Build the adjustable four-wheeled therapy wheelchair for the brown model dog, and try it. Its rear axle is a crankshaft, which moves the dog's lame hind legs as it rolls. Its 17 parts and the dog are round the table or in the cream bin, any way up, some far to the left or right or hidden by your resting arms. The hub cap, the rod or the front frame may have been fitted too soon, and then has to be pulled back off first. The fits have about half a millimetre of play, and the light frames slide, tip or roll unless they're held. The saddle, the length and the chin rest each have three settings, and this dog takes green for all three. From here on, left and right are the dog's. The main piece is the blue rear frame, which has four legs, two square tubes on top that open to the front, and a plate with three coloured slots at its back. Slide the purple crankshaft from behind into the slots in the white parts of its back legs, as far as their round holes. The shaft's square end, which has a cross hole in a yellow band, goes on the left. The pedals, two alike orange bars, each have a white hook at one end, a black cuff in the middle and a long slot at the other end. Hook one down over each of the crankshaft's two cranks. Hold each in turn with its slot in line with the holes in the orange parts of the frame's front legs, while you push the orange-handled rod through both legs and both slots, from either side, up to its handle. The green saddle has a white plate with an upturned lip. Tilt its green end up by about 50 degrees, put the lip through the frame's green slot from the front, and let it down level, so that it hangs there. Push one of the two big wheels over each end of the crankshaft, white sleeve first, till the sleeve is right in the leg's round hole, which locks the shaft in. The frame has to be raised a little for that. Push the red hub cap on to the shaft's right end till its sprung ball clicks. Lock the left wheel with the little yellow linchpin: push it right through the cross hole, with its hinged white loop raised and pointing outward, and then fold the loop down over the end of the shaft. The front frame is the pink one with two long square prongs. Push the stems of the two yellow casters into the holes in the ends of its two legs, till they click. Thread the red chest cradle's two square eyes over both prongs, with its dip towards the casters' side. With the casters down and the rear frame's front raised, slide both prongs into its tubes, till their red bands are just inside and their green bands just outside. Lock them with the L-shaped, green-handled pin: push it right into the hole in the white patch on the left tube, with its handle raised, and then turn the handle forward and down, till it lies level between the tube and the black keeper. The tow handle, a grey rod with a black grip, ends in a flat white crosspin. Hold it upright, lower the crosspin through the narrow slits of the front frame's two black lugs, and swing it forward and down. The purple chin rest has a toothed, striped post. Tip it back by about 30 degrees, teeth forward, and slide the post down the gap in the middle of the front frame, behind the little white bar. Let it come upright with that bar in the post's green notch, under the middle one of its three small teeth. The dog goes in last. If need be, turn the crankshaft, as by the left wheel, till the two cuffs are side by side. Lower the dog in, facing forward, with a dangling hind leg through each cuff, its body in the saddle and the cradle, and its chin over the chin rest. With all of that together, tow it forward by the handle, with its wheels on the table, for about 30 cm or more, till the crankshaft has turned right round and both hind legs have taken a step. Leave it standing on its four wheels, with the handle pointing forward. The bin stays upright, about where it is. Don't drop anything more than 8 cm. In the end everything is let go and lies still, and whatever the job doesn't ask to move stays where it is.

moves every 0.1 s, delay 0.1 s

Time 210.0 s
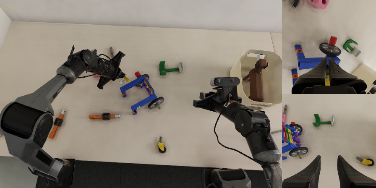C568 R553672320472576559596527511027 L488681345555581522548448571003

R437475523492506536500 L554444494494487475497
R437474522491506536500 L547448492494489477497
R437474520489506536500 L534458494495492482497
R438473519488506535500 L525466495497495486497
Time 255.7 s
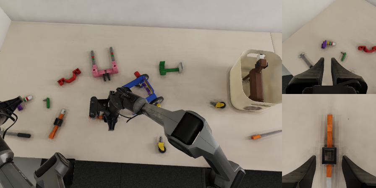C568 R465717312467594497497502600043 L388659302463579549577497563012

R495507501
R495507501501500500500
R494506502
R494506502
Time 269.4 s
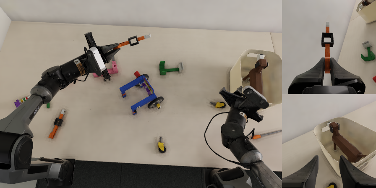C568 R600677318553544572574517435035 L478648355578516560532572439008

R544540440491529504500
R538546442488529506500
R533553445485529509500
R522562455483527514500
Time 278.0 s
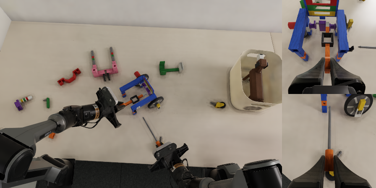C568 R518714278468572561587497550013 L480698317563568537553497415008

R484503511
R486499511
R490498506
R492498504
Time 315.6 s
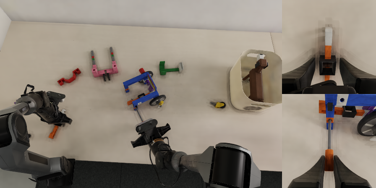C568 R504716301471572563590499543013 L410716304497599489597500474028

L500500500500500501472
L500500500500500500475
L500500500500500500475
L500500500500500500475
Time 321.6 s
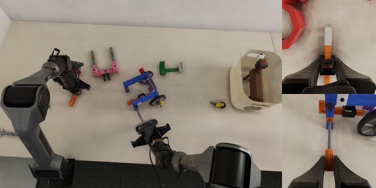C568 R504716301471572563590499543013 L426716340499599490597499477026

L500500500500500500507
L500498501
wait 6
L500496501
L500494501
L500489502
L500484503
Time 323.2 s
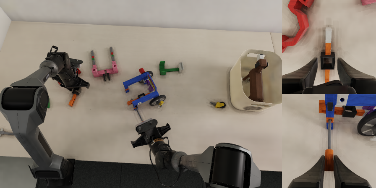C568 R504716301471572563590499543013 L425710341498600492597500478031

L456485502514494513500
L446486501518493516500
L438481501524493517500
L434477500529494518500
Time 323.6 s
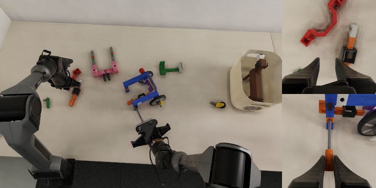C568 R504716301471572563590499543013 L411706341483598509597518486027

L444476495533499514500
L457478492534503510500
L484485485531508502500
L506491480528512495500
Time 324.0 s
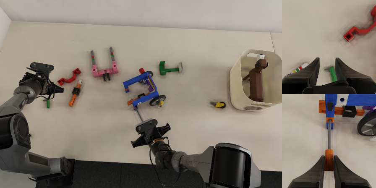C568 R504716301471572563590499543013 L396701337472586542594532496027

L521498478522512492500
L526501480513511489500
L538506475509513484500
L549510467505514479500
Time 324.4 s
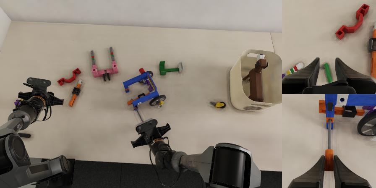C568 R504716301471572563590499543013 L402701330486578561597524491027

L559513460502515476500
L551512469500512480500
L540511479500508485500
L523509491500505491500
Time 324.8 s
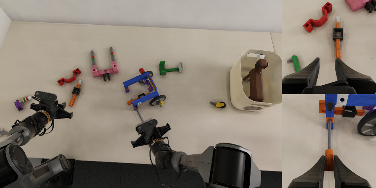C568 R504716301471572563590499543013 L417705320513578562597501478027

L512509498500502495500
L505507501
L503505499
L503503498
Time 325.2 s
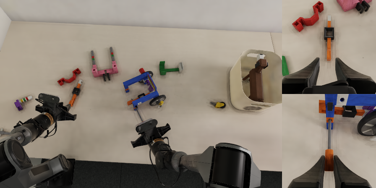C568 R504716301471572563590499543013 L419707320516577562597499477027

L504503498
L504503497
L504503497
L503502498
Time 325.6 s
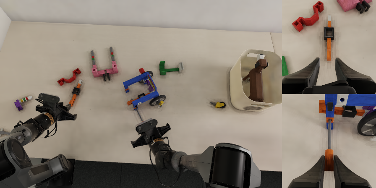C568 R504716301471572563590499543013 L420707319517577562597498477027

L502502498
hold
hold
hold
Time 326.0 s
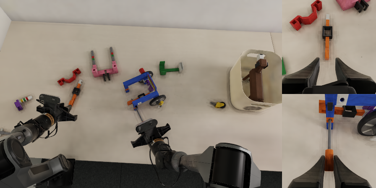C568 R504716301471572563590499543013 L420708319517577562597497476027

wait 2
L500504503
L500508505499501500500
L501511508
L501512511
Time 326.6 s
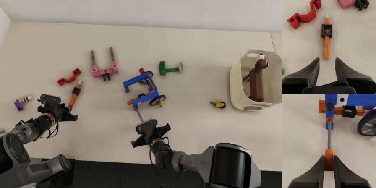C568 R504716301471572563590499543013 L421711319518578560597496476027

L500511515
L499509517
L499506516
L499503514
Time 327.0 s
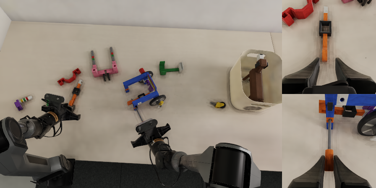C568 R504716301471572563590499543013 L422715322519579559597495476027

L498500510
L498498508
L498497507
L498497506
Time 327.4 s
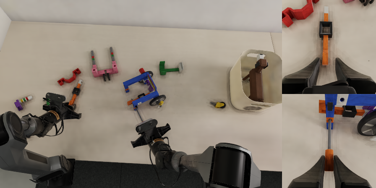C568 R504716301471572563590499543013 L422716323518579559597496476027

L498497506
L498497506
L498497505
L499498503
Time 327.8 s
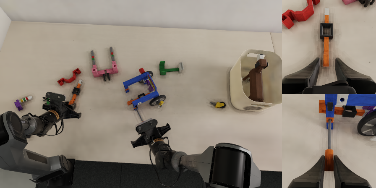C568 R504716301471572563590499543013 L422716324518578560597497475027

hold
hold
hold
L500500501500501499473
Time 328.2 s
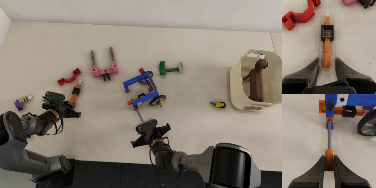C568 R504716301471572563590499543013 L421715324518578560597497475027

L500500500500501499473
L500500500500500499487
L500500499500500500492
L500501499500499500492
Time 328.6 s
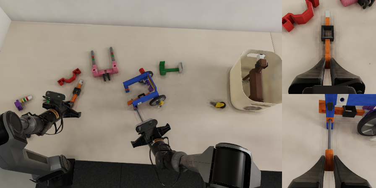C568 R504716301471572563590499543013 L422715325519577560596497474008

L500501499500499500492
hold
hold
L501501498
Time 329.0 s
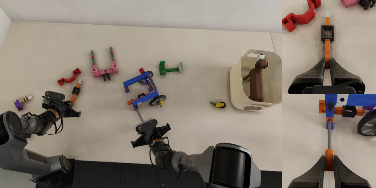C568 R504716301471572563590499543013 L421715325518577561597497475008

L501501498
hold
hold
hold
hold
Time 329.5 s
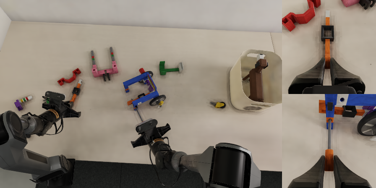C568 R504716301471572563590499543013 L421715324518577561597497475008

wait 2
L500498500
L500495500
L500488500
L500481500
L500469503504501501492
L501460507509501502492
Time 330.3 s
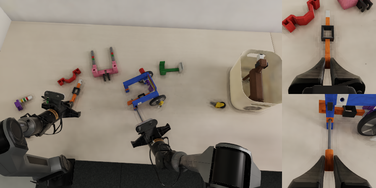C568 R504716301471572563590499543013 L423711324519577561597495475008

L504446510517502502492
L507437511523502502492
L515431507527505502492
L522431501528508501492
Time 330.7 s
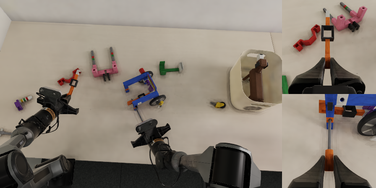C568 R504716301471572563590499543013 L425693327520562576596504472008

L537439497524517502492
L549448495521524504492
L560463493514532506492
L566472493510537508492
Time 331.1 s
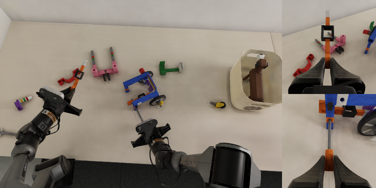C568 R504716301471572563590499543013 L439677326538543582587514452008

L567488493504540509492
L567501492500541509492
L562520493494539509492
L558532494490536510492
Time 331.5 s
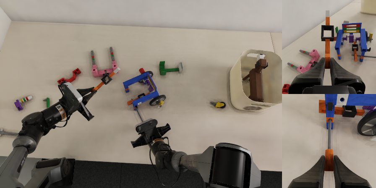C568 R504716301471572563590499543013 L460677323567548557555520419008

L541547501485523509492
L525555509482511508492
L508556515482499507492
L499552518484493507492
